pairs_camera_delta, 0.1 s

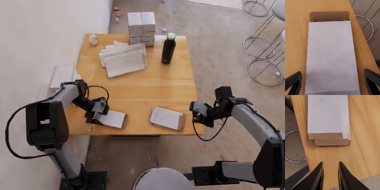R 271 122 788, -50 33 80, 27 -82 50, 26. L -207 109 827, 56 53 64, -22 84 -49, 97. Camera 818, 1 -49 -87

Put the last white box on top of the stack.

R: position x=-3 y=-12 z=-5 rotation rx=+1.8 ry=-1.0 rz=+0.6 grip=-1 | L: position x=+0 y=+0 z=+0 rotation rx=+0.0 ry=+0.1 rz=+0.0 grip=+1
